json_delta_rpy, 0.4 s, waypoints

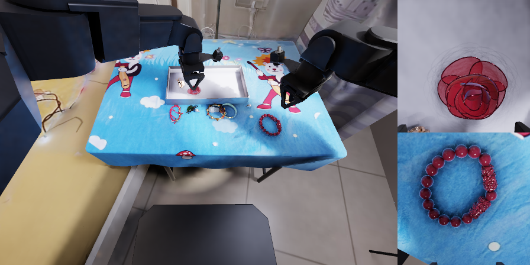R 513 -230 123, 0 0 -100, 57 -82 0, 30. L 675 48 50, 0 1 -100, -97 -25 -1, 60. Base. Camera 217 26 469, 50 -1 -87, -1 -100 0

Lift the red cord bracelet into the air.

{"right": {"position": {"x": 0.4, "y": -0.5, "z": -0.1}, "rotation": {"roll": 0.2, "pitch": 0.5, "yaw": 0.2}, "grip": 0.29}, "left": {"position": {"x": -7.1, "y": 10.4, "z": 25.0}, "rotation": {"roll": 0.1, "pitch": -0.6, "yaw": 13.3}, "grip": 0.42}}
